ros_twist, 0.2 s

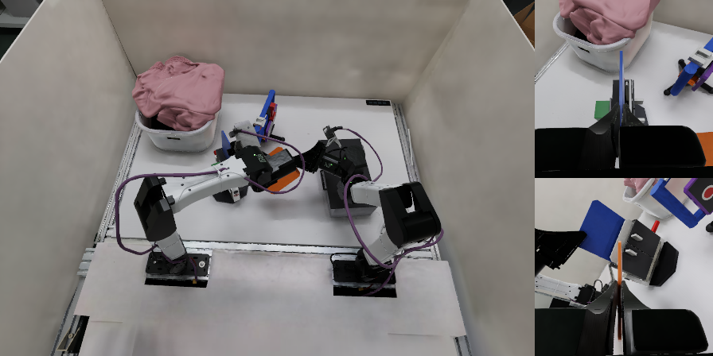R 310 -52 204, 40 91 3, 53 -21 -82, 4. L 291 131 262, 83 49 -25, 49 -87 -8, 4. Camera -200 26 988, 49 0 -87, 4 -100 2

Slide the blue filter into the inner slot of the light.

right_twist: {linear: {x: 0.000, y: 0.000, z: 0.000}, angular: {x: 0.00, y: 0.00, z: 0.00}}
right_gripper: {position: 0.000}
left_twist: {linear: {x: 0.000, y: -0.003, z: -0.032}, angular: {x: -0.04, y: -0.04, z: -0.02}}
left_gripper: {position: 0.000}
